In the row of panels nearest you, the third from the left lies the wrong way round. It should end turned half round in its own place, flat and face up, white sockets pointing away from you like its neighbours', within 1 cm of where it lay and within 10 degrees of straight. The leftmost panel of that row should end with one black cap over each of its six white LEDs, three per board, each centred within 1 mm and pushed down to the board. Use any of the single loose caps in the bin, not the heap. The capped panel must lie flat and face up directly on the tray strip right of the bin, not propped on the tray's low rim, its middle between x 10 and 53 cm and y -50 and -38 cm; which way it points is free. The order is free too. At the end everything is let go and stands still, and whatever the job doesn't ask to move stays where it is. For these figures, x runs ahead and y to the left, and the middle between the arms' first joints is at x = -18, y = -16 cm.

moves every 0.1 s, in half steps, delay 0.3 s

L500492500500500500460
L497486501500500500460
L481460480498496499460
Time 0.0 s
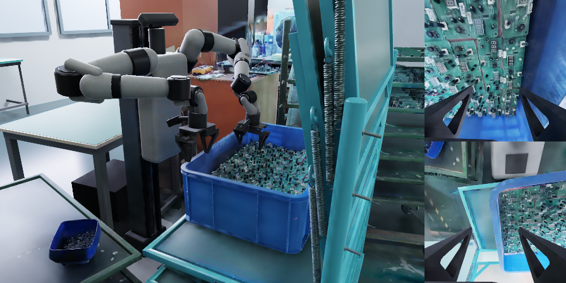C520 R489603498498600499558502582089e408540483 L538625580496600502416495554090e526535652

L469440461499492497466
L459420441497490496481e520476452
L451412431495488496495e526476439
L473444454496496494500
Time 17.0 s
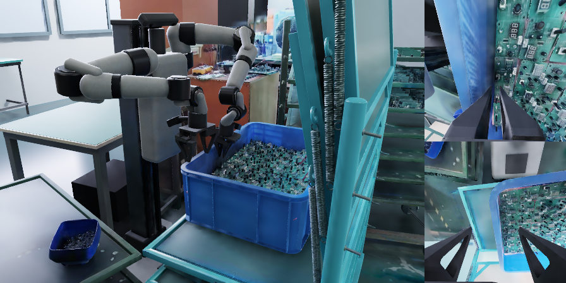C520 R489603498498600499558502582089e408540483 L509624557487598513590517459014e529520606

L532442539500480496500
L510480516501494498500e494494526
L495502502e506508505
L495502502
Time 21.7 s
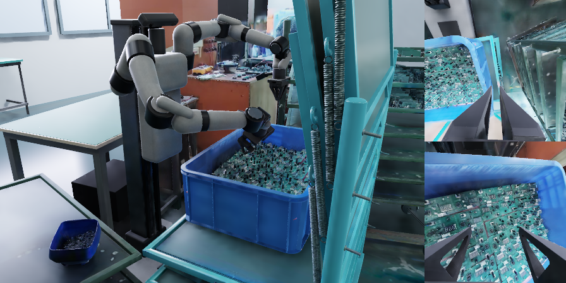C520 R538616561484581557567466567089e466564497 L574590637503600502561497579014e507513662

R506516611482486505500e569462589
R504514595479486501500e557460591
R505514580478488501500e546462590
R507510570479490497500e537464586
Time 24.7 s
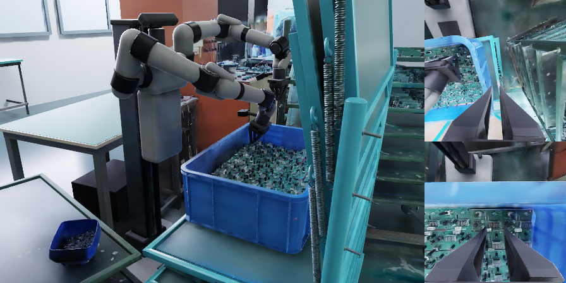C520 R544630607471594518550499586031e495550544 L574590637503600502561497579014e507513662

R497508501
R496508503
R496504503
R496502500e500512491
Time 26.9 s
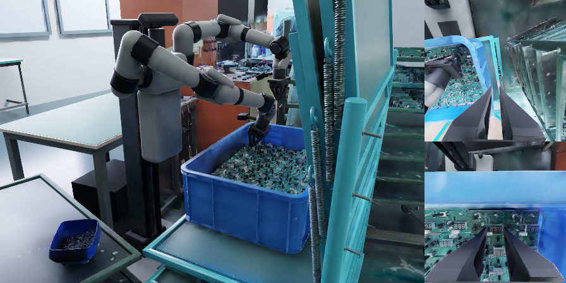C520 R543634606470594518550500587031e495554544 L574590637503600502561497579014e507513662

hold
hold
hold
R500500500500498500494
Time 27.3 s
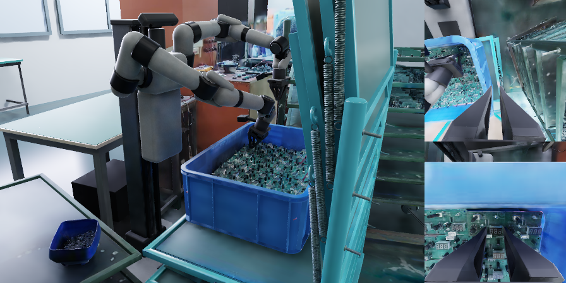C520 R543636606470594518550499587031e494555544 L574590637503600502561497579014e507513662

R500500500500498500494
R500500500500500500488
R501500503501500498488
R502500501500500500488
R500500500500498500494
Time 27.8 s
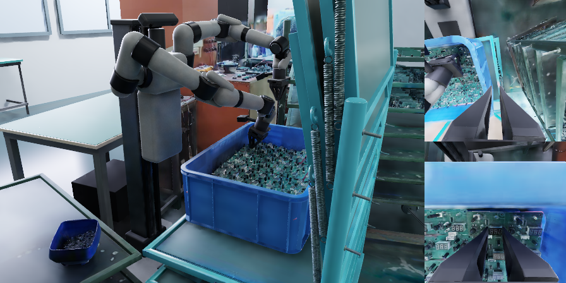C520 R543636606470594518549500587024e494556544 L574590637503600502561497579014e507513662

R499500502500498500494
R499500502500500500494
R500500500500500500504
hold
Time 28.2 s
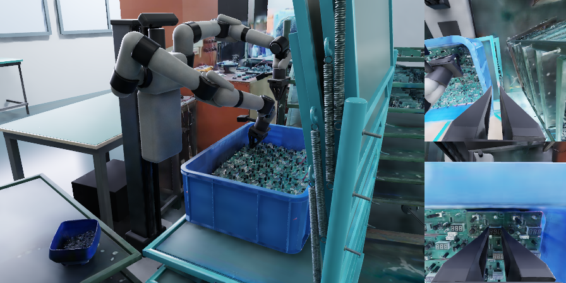C520 R543636606470594517549499587022e494555544 L574590637503600502561497579014e507513662

hold
R500460500
R500420500
R497408479499510497500
R487424456497520496500
R479428426496530500500
R482418412494536499500
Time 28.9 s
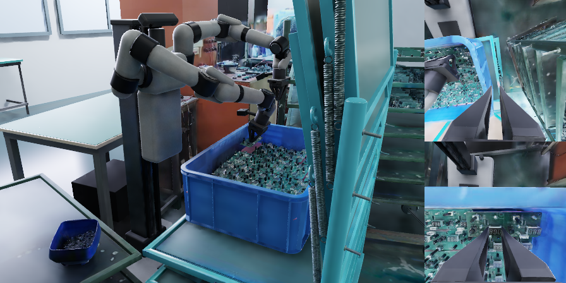C520 R542626606470594518550499587022e494551539 L574590637503600502561497579014e507513662

R481406414495536496500
R479404417497536496500
R492444446497522496500e461438462
R505482476499510497500e486470493
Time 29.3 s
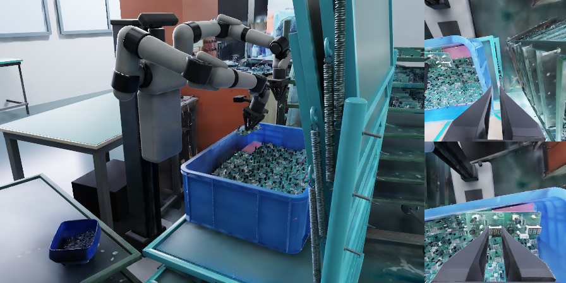C520 R536610595473594521565501576022e488538523 L574590637503600502561497579014e507513662

hold
hold
hold
hold
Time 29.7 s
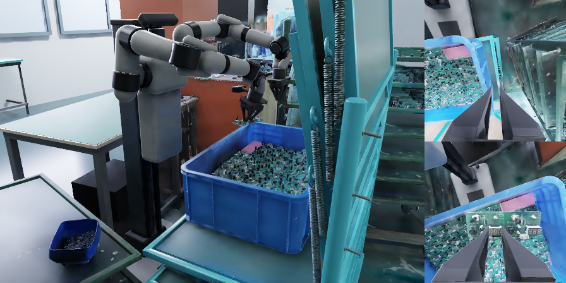C520 R534600587478595524574501567022e481528515 L574590637503600502561497579014e507513662

hold
R502502490e498498499
R505504465498506499500e489496486
R509510429497514501500e475496468
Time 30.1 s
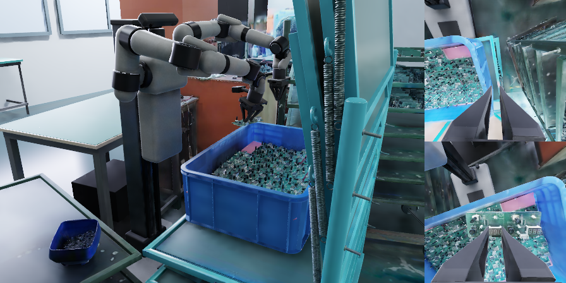C520 R534600587478594524574501567022e481527514 L574590637503600502561497579014e507513662

R511514388496524500500e458494452
R504518359496528500500e443492442
R495518336496534500500e429490436
R482518317496538500500e415486436
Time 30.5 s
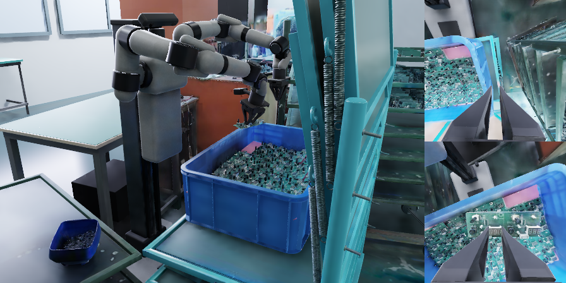C520 R536602578479595524578502562022e477527511 L574590637503600502561497579014e507513662

R465516307496540500500e401484438
R445514302496542500500e391484445
R427508307496544498500e382482454
R407508317498544499500e377480466
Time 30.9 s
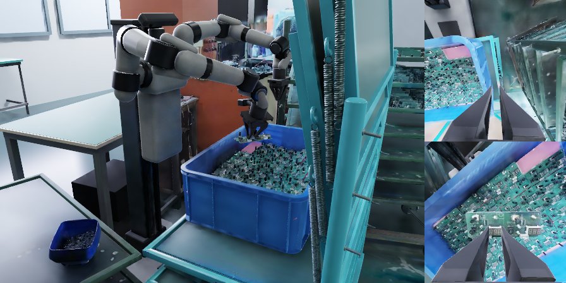C520 R534606544485595526591503542022e463524499 L574590637503600502561497579014e507513662

R394504331498542499500e377480480
R388500348496542498500e381482491
R386494371496540498500e388482503
R386496394498536499500e400484511
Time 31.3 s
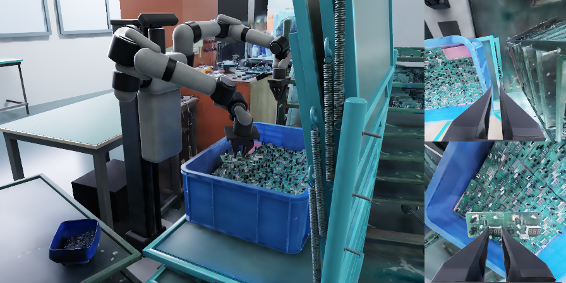C520 R519608506493596527599504513022e441521491 L574590637503600502561497579014e507513662

R395498413498530499500e414486515
R415494436499524497500e430490518
R435496459499518497500e449492516
R459500479501510498500e469496510
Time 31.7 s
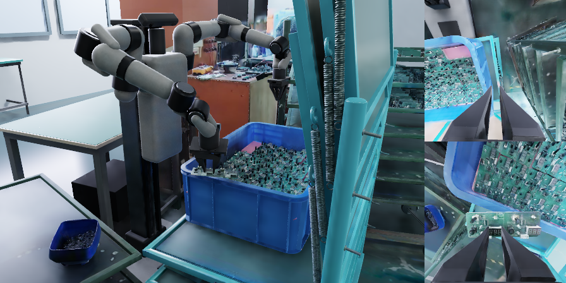C520 R497608481501597526599503486022e420518491 L574590637503600502561497579014e507513662

R482500496e487498505
hold
hold
hold
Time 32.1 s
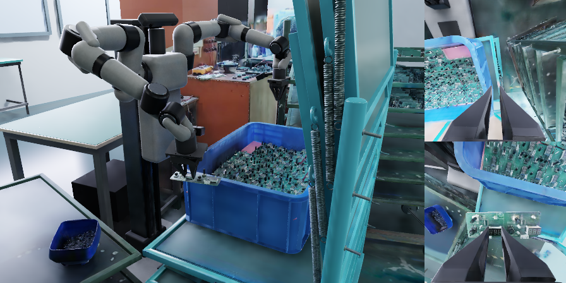C520 R485607473505597525597502475022e411516494 L574590637503600502561497579014e507513662

hold
hold
hold
hold
hold
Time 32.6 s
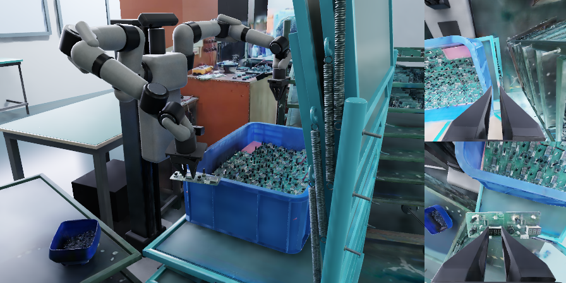C520 R485607473505597525597502475022e411516494 L574590637503600502561497579014e507513662

R503520493500504500500e510508493
R508578479500514500500e533530478
R505652469502524501500e561564460
R489712473502528505500e575596453
R473726487501526507500e573612461
R468696503499520506500e558606474
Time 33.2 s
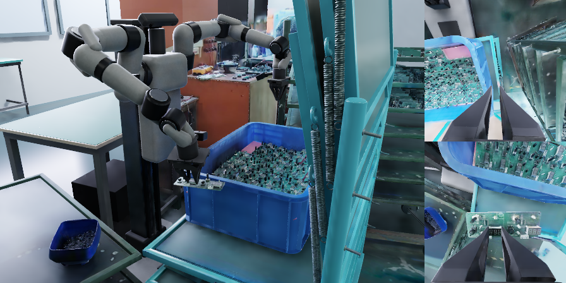C520 R488615470510596525595498469022e414520492 L574590637503600502561497579014e507513662

R473632511497512505500e536574488
R485560508e515534496
R499514497
R503500488
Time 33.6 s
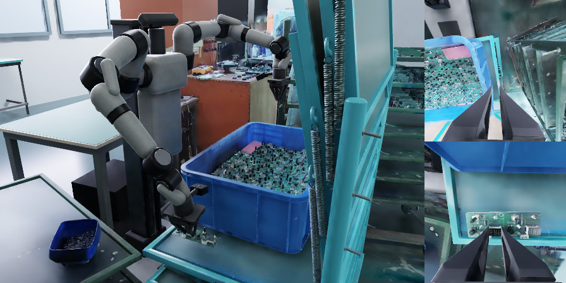C520 R484654468513596523588500453022e426538485 L574590637503600502561497579014e507513662

R501500487
R501500489
R501500489
R501502494
hold
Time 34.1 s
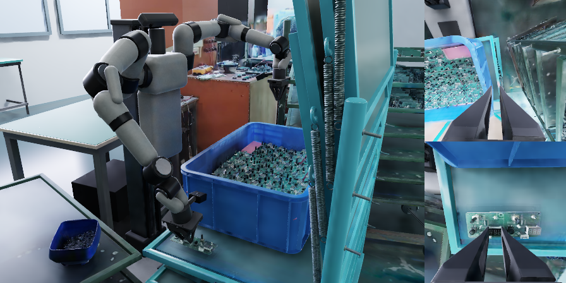C520 R483658469512597523588501452022e427541485 L574590637503600502561497579014e507513662

hold
hold
hold
hold
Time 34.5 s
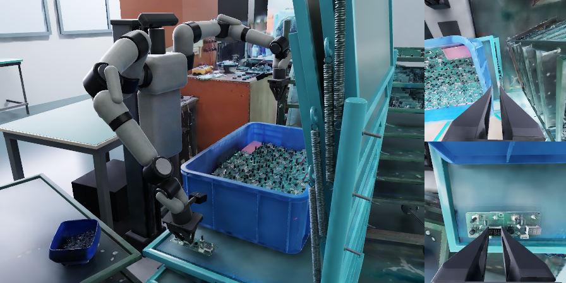C520 R483658468512597522588500452022e428541485 L574590637503600502561497579014e507513662

R500504500
R500508500503500499500
R499510502
R497512505
R500512509504498497500
R503510508504498495500
R500510504
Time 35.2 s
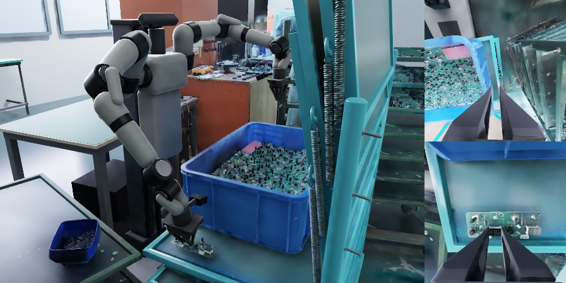C520 R483659467512597521587500451022e428542484 L574590637503600502561497579014e507513662

R500512504504500497500
R501512507
R501510507
R501508507
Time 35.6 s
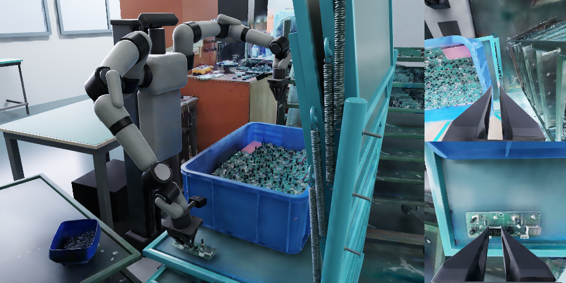C520 R483661467513596523587499451022e428544484 L574590637503600502561497579014e507513662

R502508505
R500510504
R499510506
R499508506
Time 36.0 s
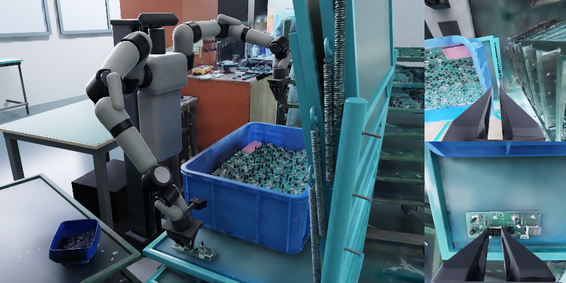C520 R483663467514596523587499451022e429545484 L574590637503600502561497579014e507513662

R502508505
R502510505
R499510506
R500500500500500500500
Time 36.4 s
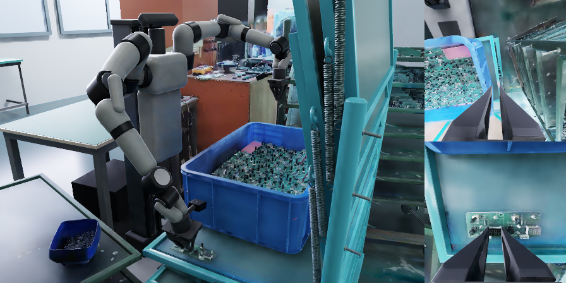C520 R483664467514596523587499451022e429546484 L574590637503600502561497579014e507513662

hold
hold
hold
R499500502500500500514
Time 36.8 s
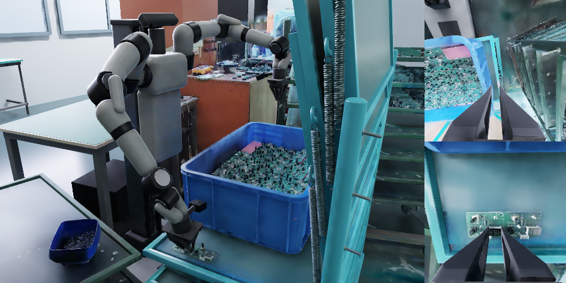C520 R484664467515596523587499451022e430547484 L574590637503600502561497579014e507513662

R501500503500500500511
R499502502500500500507
hold
hold
hold
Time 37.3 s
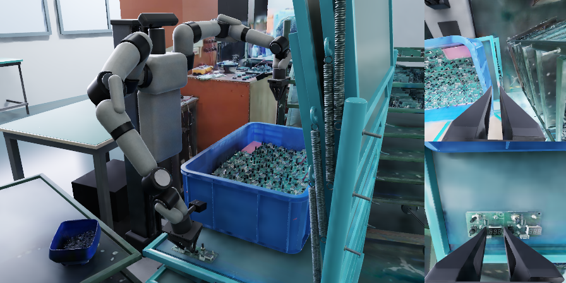C520 R484664467514596523587499451032e429546484 L574590637503600502561497579014e507513662

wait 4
R500460500500500500494
R500420500500500500494
R500386491500500500488
R497378483498502499488
R493378490499502502489
R495378497499502502495
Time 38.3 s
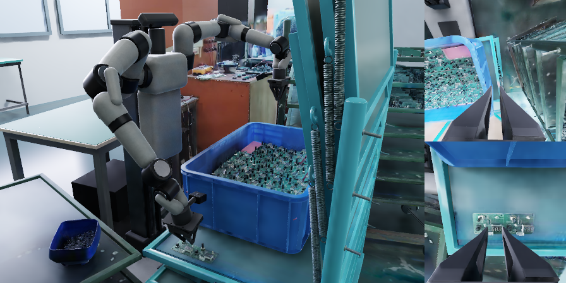C520 R484655468515596524588499452024e426540485 L574590637503600502561497579014e507513662

R507380514494498504500
R512386530489496506500
R522394552486490507500
R528398562484488506500
